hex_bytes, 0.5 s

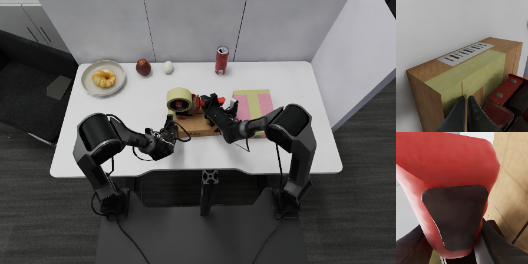R 30 803 551, -46 32 83, -1 93 -36, 32. L -95 862 464, 9 68 73, -1 -73 68, 0. Camera 934, 1 89 46, 100 -1 0

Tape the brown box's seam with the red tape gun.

AD47FC6CA7EE800803FFF7FD7FE7FE7FF8017FEFFF
